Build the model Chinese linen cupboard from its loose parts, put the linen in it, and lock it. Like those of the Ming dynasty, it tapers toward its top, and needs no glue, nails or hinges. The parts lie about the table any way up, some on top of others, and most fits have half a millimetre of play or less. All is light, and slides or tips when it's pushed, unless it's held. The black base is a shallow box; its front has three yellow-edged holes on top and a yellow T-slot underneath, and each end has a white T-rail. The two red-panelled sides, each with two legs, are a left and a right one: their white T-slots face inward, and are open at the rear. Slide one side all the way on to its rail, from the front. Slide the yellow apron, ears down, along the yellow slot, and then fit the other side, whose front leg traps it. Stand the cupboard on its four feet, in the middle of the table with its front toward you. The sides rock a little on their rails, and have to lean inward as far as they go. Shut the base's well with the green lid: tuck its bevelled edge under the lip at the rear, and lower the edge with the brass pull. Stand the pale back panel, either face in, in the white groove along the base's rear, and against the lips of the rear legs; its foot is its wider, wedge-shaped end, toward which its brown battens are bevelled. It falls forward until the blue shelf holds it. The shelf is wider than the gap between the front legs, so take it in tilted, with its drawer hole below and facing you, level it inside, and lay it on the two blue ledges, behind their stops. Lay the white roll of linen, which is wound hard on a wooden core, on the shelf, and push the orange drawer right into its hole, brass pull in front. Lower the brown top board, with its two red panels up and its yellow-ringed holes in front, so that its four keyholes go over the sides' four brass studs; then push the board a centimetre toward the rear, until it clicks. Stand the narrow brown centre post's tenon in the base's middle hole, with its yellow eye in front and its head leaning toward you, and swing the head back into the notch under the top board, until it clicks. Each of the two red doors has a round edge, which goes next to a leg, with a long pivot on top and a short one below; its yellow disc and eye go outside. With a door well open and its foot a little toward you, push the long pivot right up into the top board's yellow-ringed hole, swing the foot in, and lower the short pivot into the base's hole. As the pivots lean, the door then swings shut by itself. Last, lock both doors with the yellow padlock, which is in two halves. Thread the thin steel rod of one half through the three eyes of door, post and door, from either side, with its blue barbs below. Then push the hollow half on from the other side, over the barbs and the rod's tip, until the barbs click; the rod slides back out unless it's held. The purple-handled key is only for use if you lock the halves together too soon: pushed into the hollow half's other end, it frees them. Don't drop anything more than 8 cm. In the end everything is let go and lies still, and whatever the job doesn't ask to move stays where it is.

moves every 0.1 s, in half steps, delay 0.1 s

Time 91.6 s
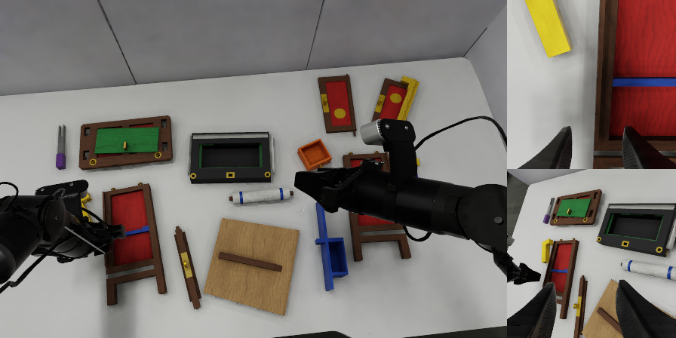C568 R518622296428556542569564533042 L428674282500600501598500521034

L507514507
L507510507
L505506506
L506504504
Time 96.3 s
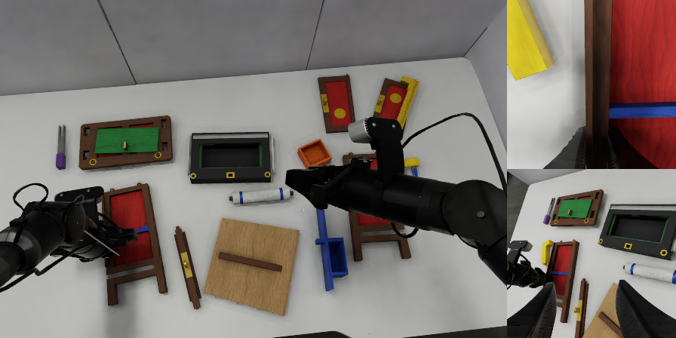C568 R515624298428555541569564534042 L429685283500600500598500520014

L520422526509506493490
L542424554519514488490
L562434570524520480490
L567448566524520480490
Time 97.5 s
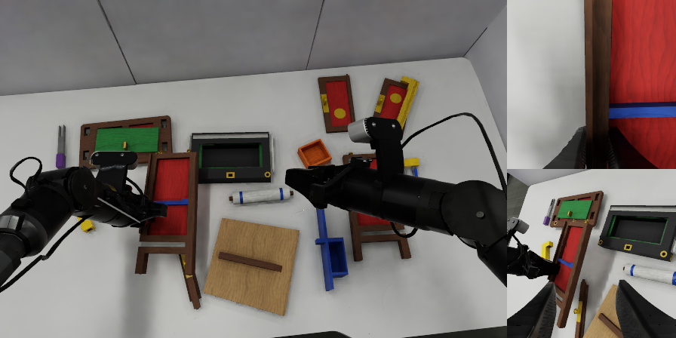C568 R515624298428555542569564534042 L451670297524596512597477490014

L571444556526518480490
L573438558528520478490
L577434561530520478490
L572434554528518480490
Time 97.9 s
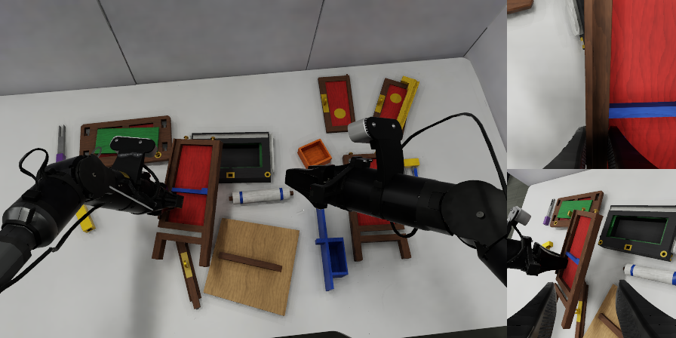C568 R515624298428555542569564534042 L461665302535592517592469477014

L574430553530518478490
L576424551532518479490
L568426548530516480490
L570420546532516479490
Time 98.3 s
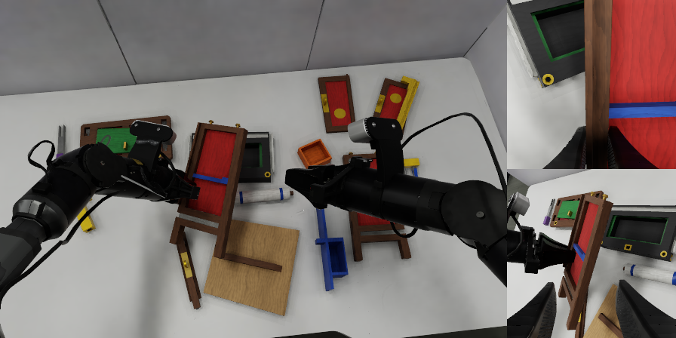C568 R515624298428555542569564534042 L471659307545587521586464463014

L572414546534518479490
L569418542532516479490
L567414540532516479490
L563414538530514480490
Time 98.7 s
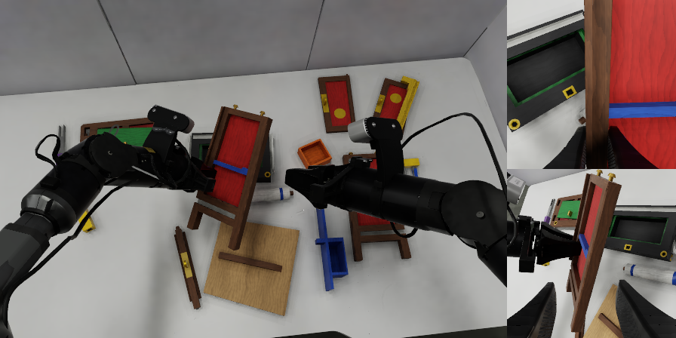C568 R515624298428555542569564534042 L481652311555579526578462450014

L559416535530512482490
L550424528523510484490
L542432524521508484490
L536436521519506486490
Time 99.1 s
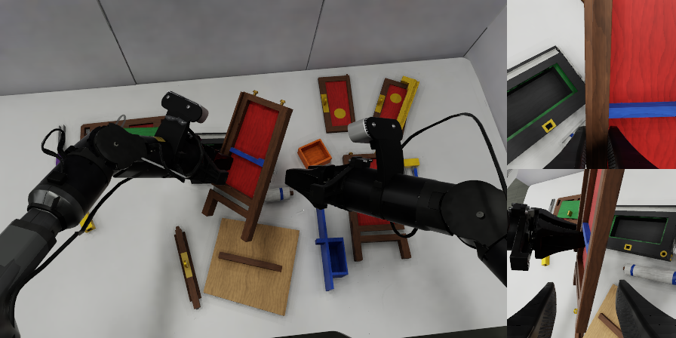C568 R515624298428555542569564534042 L488646314562573529572463441014

L534438519519504488490
L533440517517504487490
L529440519515504487490
L526440520515502489490
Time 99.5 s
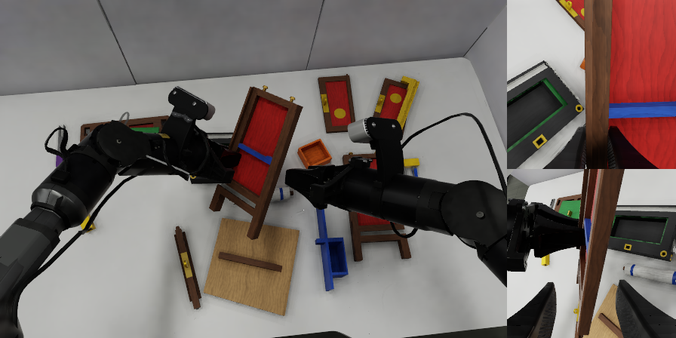C568 R515624298428555542569564534042 L491643314565570529568463437014

L527442518515502489490
L527442516515502489490
L523448514515502489490
L519452514513502491490
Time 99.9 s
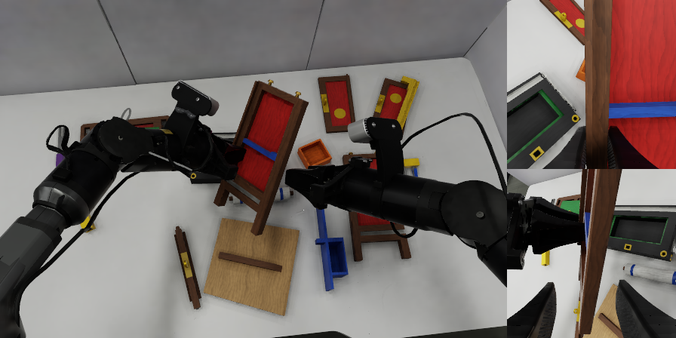C568 R515624298428555542569564534042 L493641315567568530566464435014

L515454513511500491490
L515456511509500493490
L513456513509498493490
L513456513509498493490
